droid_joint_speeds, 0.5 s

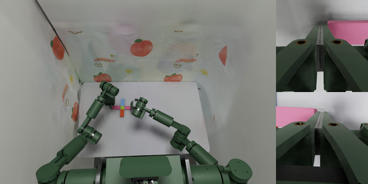R joints 153 -122 29 37 36 -78 -118, 500 45 19, 22 20 -96, 0 -98 -20, 0. L joints -133 -107 119 -60 -11 108 -32, 513 228 17, -7 0 -100, -5 -100 0, 0. Camera 41 21 1271, 43 -1 -90, -3 -100 0

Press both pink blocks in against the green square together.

[0.02, -0.03, 0.00, -0.06, 0.01, 0.02, -0.01, 1.00, 0.00, -0.02, 0.01, 0.02, 0.00, -0.01, -0.01, 1.00]
